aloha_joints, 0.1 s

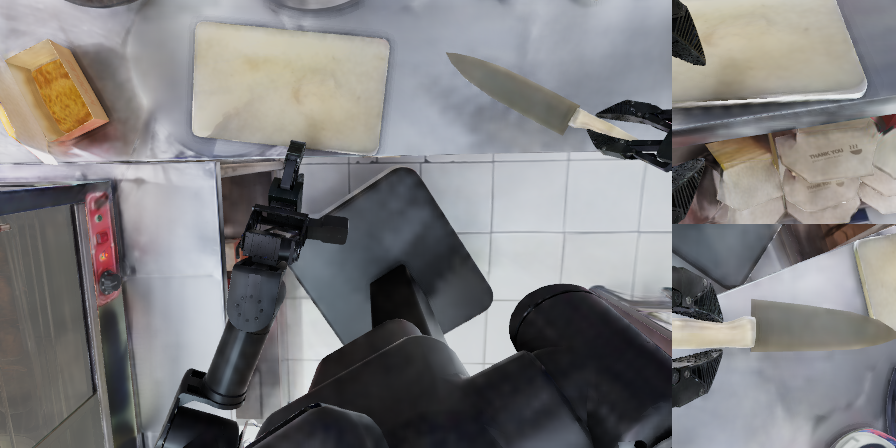R joints 69 -18 -56 -110 -13 3 64, 70 -528 137, 48 28 -83, 50 -87 0, 26. L joints 0 24 -53 -107 -79 11 -47, 321 -56 14, 44 -43 -79, -56 55 -62, 82. Camera 249 -161 868, -10 14 -98, -55 -83 -6
[0.001, 0.425, -0.926, -1.876, -1.379, 0.196, -0.821, 0.87, 1.197, -0.319, -0.978, -1.918, -0.218, 0.049, 1.120, 0.27]

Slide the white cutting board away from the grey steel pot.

[-0.014, 0.404, -0.927, -1.832, -1.376, 0.187, -0.803, 0.86, 1.197, -0.319, -0.978, -1.918, -0.218, 0.049, 1.120, 0.00]
